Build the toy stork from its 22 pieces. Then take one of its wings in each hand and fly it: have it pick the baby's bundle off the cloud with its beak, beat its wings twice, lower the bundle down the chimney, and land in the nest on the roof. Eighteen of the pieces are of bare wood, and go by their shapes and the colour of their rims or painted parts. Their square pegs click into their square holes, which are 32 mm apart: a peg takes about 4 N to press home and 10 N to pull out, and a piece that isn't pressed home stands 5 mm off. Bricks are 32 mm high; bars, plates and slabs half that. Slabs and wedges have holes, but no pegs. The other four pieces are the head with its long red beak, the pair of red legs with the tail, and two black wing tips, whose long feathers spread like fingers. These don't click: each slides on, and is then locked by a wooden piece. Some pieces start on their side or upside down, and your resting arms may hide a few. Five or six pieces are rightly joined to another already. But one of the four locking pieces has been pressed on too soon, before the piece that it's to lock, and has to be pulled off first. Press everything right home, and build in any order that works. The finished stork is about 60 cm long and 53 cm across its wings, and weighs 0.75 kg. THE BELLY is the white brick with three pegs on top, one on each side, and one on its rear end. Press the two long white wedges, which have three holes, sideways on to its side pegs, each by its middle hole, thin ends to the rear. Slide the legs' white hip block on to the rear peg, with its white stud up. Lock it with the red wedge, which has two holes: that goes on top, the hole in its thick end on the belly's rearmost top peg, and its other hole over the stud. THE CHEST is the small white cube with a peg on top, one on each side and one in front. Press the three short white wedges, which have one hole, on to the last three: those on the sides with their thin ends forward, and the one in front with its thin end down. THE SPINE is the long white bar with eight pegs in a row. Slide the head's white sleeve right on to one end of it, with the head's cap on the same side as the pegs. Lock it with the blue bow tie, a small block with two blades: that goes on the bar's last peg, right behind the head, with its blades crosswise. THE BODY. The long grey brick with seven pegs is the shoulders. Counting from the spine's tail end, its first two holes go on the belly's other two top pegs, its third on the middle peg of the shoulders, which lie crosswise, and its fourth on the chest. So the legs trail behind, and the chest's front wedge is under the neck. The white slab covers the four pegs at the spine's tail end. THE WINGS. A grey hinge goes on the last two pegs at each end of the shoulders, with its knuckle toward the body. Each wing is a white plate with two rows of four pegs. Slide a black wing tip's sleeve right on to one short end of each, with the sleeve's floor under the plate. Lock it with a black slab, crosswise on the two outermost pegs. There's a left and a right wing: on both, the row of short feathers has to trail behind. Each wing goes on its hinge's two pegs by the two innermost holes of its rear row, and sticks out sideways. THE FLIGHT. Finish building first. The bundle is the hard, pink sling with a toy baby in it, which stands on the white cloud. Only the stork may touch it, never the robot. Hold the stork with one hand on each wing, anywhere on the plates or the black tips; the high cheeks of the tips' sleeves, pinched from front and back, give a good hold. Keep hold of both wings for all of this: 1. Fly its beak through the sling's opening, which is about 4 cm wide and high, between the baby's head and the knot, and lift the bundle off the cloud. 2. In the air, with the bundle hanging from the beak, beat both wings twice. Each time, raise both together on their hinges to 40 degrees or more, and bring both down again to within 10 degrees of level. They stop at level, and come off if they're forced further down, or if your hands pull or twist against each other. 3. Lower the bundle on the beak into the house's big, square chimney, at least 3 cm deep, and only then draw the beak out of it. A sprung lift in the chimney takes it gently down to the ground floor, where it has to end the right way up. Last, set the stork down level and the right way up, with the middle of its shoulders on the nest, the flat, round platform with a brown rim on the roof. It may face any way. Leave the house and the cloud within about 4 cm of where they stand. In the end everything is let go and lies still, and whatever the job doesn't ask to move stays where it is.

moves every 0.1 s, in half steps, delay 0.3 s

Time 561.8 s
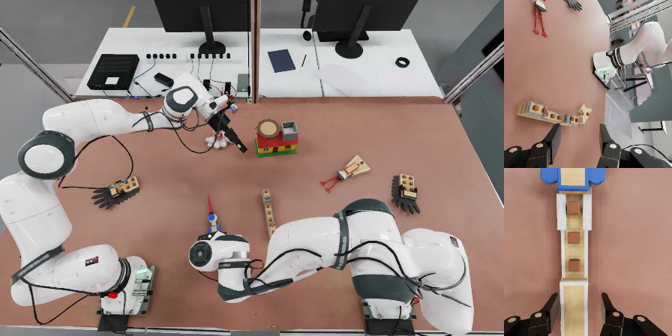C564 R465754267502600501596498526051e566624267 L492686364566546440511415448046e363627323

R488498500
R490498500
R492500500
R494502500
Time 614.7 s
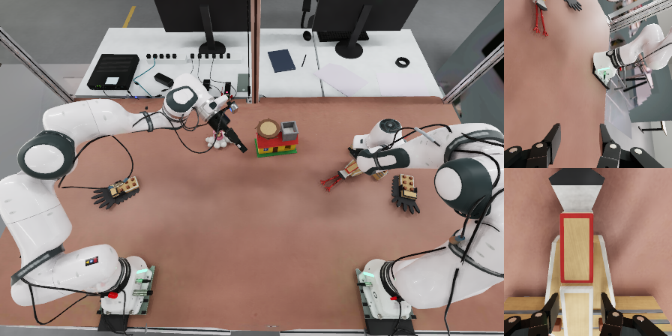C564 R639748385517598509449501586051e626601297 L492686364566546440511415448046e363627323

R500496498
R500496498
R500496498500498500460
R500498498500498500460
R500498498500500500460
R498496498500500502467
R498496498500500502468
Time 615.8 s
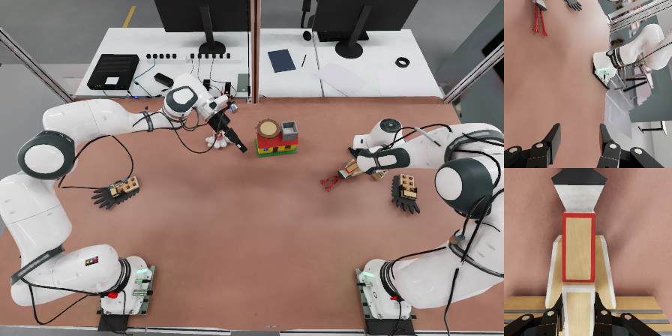C564 R639748385516598509448501586032e626601297 L492686364566546440511415448046e363627323

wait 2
R500520492500500496490
R500542484500500492490
R500556476498502490490
R502568470496502490490
R504568472496502492490
R506564474496502494490
R508558476496502494490
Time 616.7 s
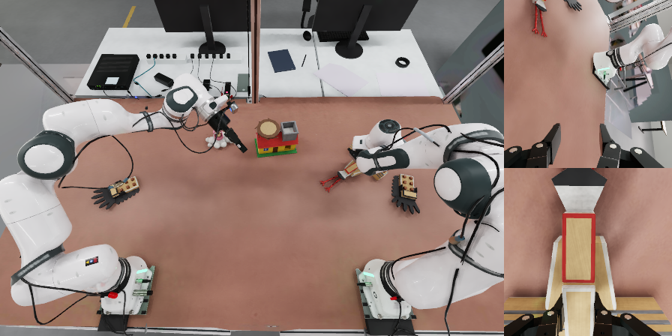C564 R638749384517598509448502586032e625601297 L492686364566546440511415448046e363627323

R508556478496502494490
R508556478496502494490
R508528492502502494490
R508502508506500496490
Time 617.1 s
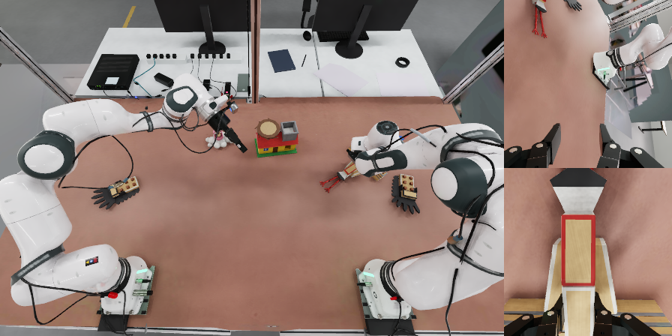C564 R638750384518598508448502586032e624601297 L492686364566546440511415448046e363627323

R508502506506500496490
R508502506506500496490
R508502506506500496490
R508502506506500496490
R508502506506500496490
R506502506506502496490
R506502506
R504502506
R504502506
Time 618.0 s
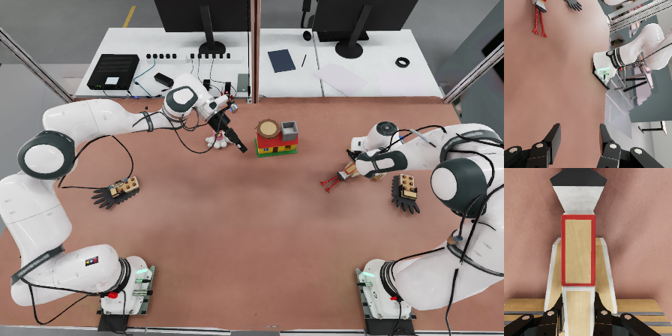C564 R638750384518598509448502586032e624601297 L492686364566546440511415448046e363627323

R502504506
R502504504
R502502504
R502502504
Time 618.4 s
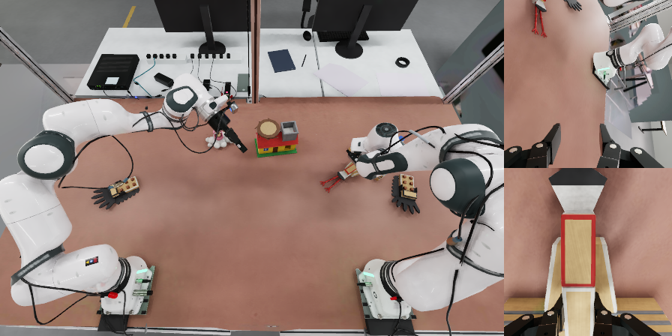C564 R639750384520597511449501586032e624601297 L492686364566546440511415448046e363627323

R500502504
R500502504
R500502504
R500502504
R500502504
R500502504
R500502504500498500519
R500502502500498500519
R500502502498498500519
R502504500498498500513
R500504494
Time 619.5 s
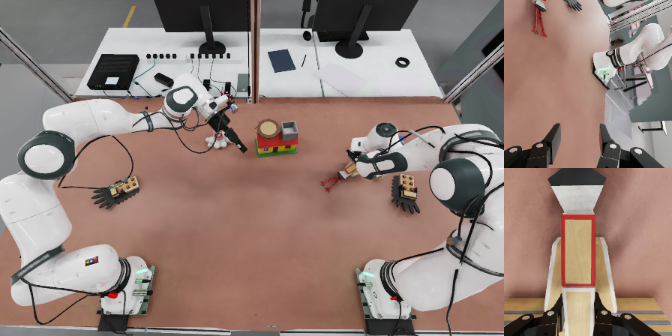C564 R639750384520597511449500586035e624602297 L492686364566546440511415448046e363627323

R500504492
R500502492
R500498492
R500498494
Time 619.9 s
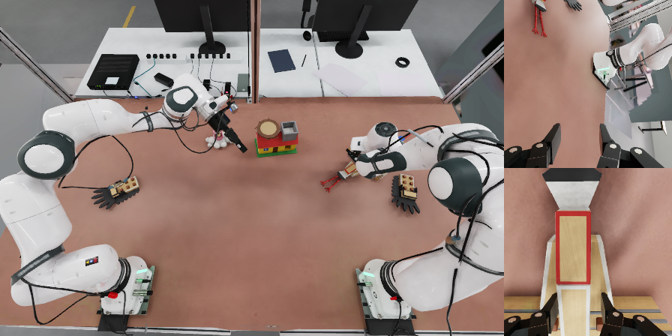C564 R639750385520597512449500586051e623602298 L492686364566546440511415448046e363627323

R500498494
R498498494
R494484490
R490470488500502502500
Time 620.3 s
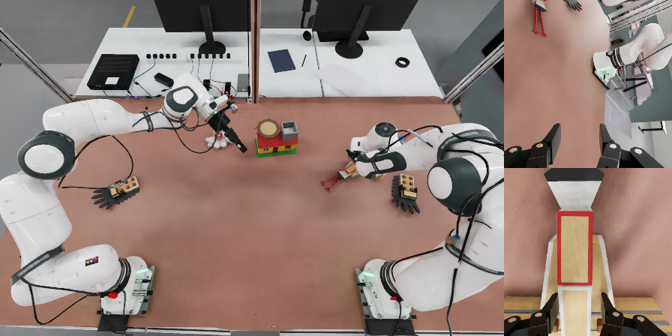C564 R639751385520597511448501586051e623602298 L492686364566546440511415448046e363627323

R486440486
R484414486500502504500
R508408498492502516500
R532412512484502530500
